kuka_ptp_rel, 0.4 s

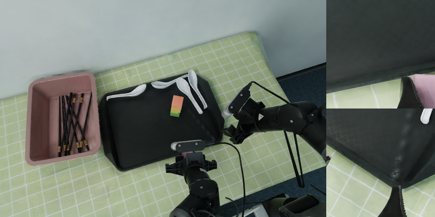R joints 2 76 -46 18 46 -38, 277 -246 135, 33 23 -92, 50 -86 -3, 59. L joints -71 118 -79 45 44 -87, 247 -95 62, 55 -15 -82, -28 -96 -1, 33. Camera 154 21 758, 36 -13 -92, -35 -94 0

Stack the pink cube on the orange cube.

R: PTP_REL {A1 -1.18, A2 -2.03, A3 2.07, A4 -0.32, A5 -0.24, A6 1.13}
R: GRIP(59.9)
L: PTP_REL {A1 7.12, A2 -0.56, A3 -7.42, A4 -9.00, A5 -0.41, A6 20.19}
L: GRIP(0.0)
